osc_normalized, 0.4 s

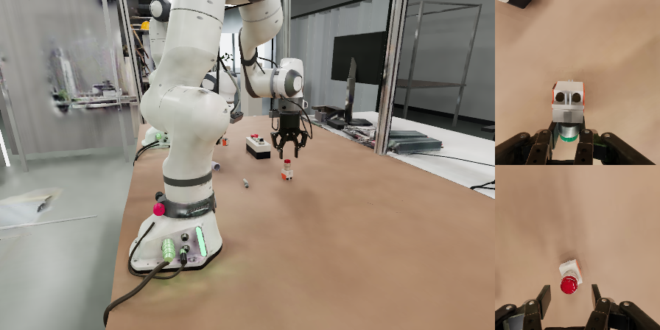R 414 -169 95, 1 -2 -100, 100 -10 1, 56. L 230 313 46, -18 16 -97, -61 -79 -2, 28. Camera -50 -1213 454, 26 91 -33, 96 -28 -1

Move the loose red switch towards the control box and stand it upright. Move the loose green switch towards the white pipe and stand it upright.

[-0.001, 0.002, 0.114, 0.005, 0.002, -0.007, -0.27, 0.056, -0.324, 0.001, -0.001, -0.003, -0.436, 1.00]
